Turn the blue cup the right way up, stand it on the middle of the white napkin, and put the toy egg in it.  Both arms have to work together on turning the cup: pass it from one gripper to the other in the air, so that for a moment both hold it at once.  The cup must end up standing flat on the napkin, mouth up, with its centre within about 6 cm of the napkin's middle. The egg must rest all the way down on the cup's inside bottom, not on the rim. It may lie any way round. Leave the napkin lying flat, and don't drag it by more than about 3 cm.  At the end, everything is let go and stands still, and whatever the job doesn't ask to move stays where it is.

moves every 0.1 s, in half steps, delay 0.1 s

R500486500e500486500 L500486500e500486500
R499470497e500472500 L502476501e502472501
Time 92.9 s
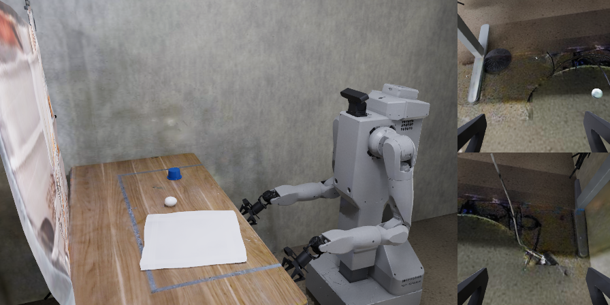C520 R514806779423561481465484592089e659776824 L561805647427561468469512594089e702776704 E500524

R498458499e500460500 L503466503e502460501
R498452499e500456500 L502460501e502456501
R500452500e500454500 L502458501e500454500
R500452500e500454500 L500456500e500454500
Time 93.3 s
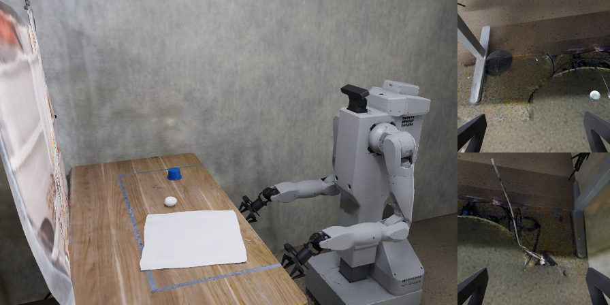C520 R514801779423561481465484592089e659771824 L561800647427561468469512594089e702771704 E500524

R499452497e500454500 L500456500e499454502
R499454497e500454500 L502456501e499454502
R500452500e500454500 L502458501e502454501
R500452500e500454500 L502458501e500454500
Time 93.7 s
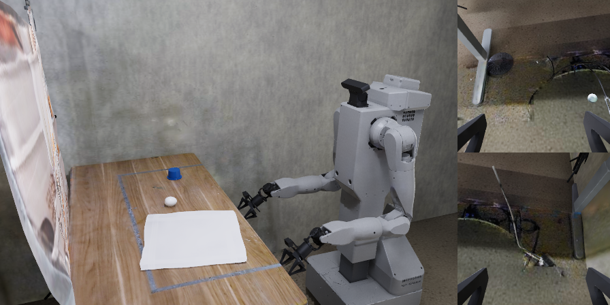C520 R514794779423561481465484592089e659764824 L561793647427561468469512594089e702764704 E500524

R500452500e500454500 L500456500e500454500
R498454499e500454500 L500456500e500454500
R498454499e500454500 L502456501e500454500
R501452498e500456500 L502458501e502456501
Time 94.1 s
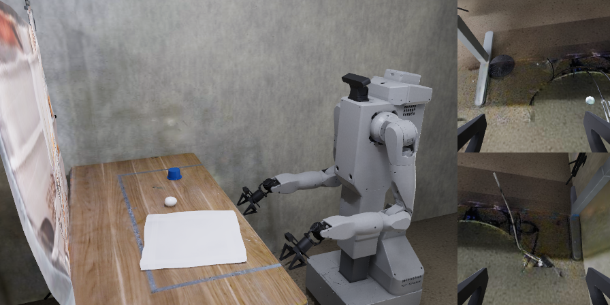C520 R514786779423561481465484592089e659757824 L561786647427561468469512594089e702757704 E500524

R501452498e500456500 L502458501e500456500
R498452499e500454500 L500458500e500454500
R498452499e500454500 L502458501e500454500
R500452500e500454500 L502456501e500454500
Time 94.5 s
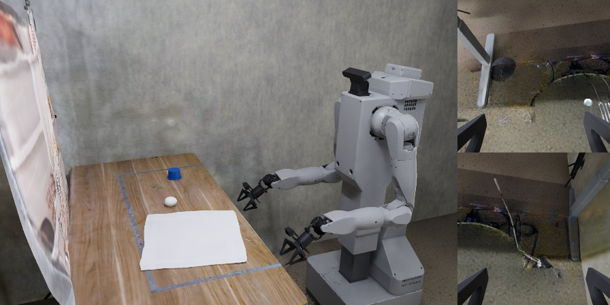C520 R514780779423561481465484592089e659750824 L561779647427561468469512594089e702750704 E500524

R500452500e500454500 L502456501e500454500
R498452499e500454500 L500456500e500454500
R499452497e500454500 L500456500e499454502
R499452497e500454500 L500456500e499454502
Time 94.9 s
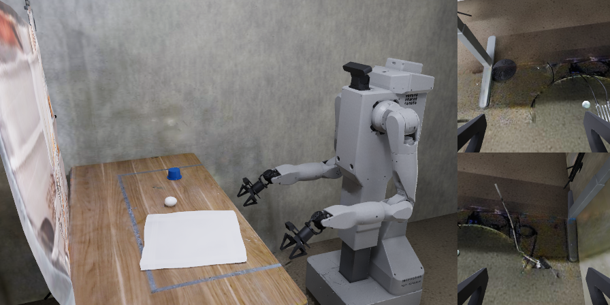C520 R514773779423561481465484592089e659743824 L561772647427561468469512594089e702743704 E500524

R500452500e500454500 L502456501e500454500
R500452500e500454500 L502456501e500454500
R498452499e500454500 L501456498e500454500
R498454499e500456500 L500456500e500456500
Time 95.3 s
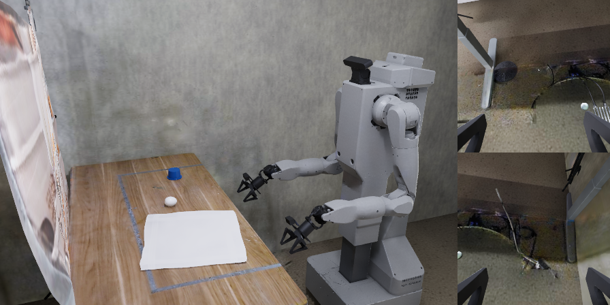C520 R514765779423561481465484592089e659736824 L561765647427561468469512594089e702736704 E500524

R500454500e500456500 L500456500e500456500
R501452498e500454500 L500456500e500454500
R499452497e500454500 L502456501e500454500
R500452500e500454500 L502456501e502454501
